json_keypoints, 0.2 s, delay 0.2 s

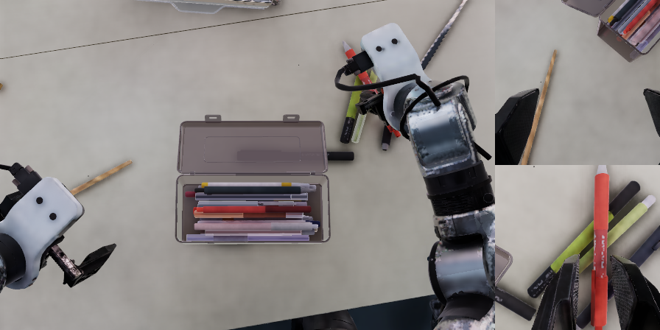R 377 -213 33, 44 17 -88, 33 -94 -2, 24. L 258 146 123, 36 -53 -77, -83 -56 0, 82. Camera 142 -15 844, 20 -3 -98, -15 -99 0
{"right": {"points": [323.8, -233.3, 139.0, 369.4, -192.1, 33.7, 384.0, -233.2, 32.9]}, "left": {"points": [214.9, 209.9, 215.1, 215.8, 117.5, 123.1, 299.8, 174.5, 122.8]}}

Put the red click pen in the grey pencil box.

{"right": {"points": [325.4, -235.5, 121.4, 372.9, -195.3, 16.6, 387.1, -236.2, 16.2]}, "left": {"points": [215.0, 210.0, 215.0, 215.7, 117.4, 123.3, 300.1, 174.8, 122.7]}}
